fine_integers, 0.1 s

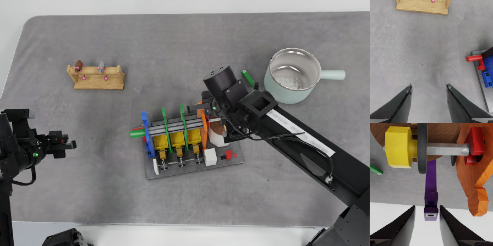R 390 -56 178, 61 12 -78, -19 98 0, 24. L 251 332 214, 59 -9 -80, 2 -99 12, 33. Camera -1 2 866, 41 4 -91, 2 -100 -3
38986,-5563,17836,-2408,24602,808,2434,25077,33181,21427,28754,828,9445,3332

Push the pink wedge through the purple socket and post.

37558,-5833,19543,-1664,24753,1155,2460,25079,33195,21431,28773,822,9444,3398
